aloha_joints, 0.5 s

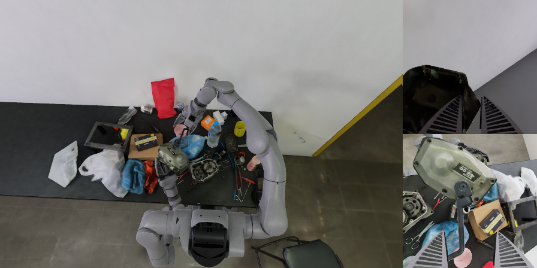R joints 42 0 -134 -54 65 41 68, 497 159 492, -10 43 -90, 30 87 39, 80. L joints 117 -6 -6 -93 -116 60 -70, 345 272 423, 61 26 75, -55 82 16, 29. Camera -97 23 1524, 48 2 -88, 4 -100 0
[2.040, -0.102, -0.099, -1.622, -2.020, 1.044, -1.226, 0.25, 0.725, -0.003, -2.342, -0.950, 1.130, 0.714, 1.192, 0.67]

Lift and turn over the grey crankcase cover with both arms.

[2.040, -0.102, -0.099, -1.622, -2.020, 1.044, -1.226, 0.00, 0.726, -0.006, -2.342, -0.937, 1.136, 0.717, 1.211, 0.68]
